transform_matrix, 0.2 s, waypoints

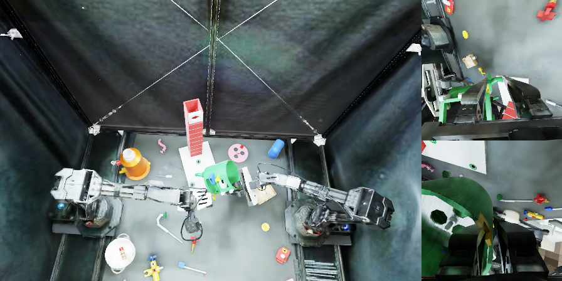R 84 -92 178, -8 80 -60, -89 -33 -32, 3. L 34 -17 163, 8 -52 -85, -9 84 -53, 35. Camera -207 7 1226, 44 -2 -90, 4 -100 4
right matrix: 0.452 -0.889 -0.078 0.084 -0.508 -0.328 0.797 -0.092 -0.734 -0.320 -0.599 0.178; gripper: 0.003
left matrix: -0.993 -0.090 0.077 0.034 -0.118 0.844 -0.523 -0.017 -0.018 -0.529 -0.849 0.163; gripper: 0.035

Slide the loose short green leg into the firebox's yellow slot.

right matrix: 0.448 -0.890 -0.081 0.084 -0.506 -0.327 0.798 -0.092 -0.737 -0.317 -0.597 0.178; gripper: 0.000
left matrix: -0.992 -0.096 0.086 0.044 -0.126 0.850 -0.511 -0.018 -0.024 -0.517 -0.855 0.154; gripper: 0.000
